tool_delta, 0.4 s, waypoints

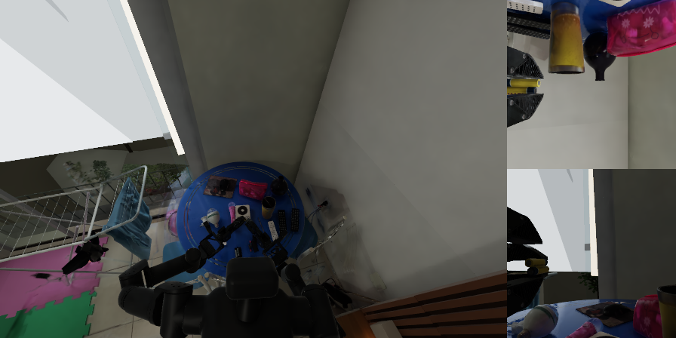R -9 1060 496, -65 0 76, 0 100 0, 42. L -41 1063 518, 73 0 69, 0 -100 0, 19. Camera 1260, 2 76 65, 100 -2 0

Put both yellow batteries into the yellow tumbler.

R500502501500500500458 L500500500500500501481
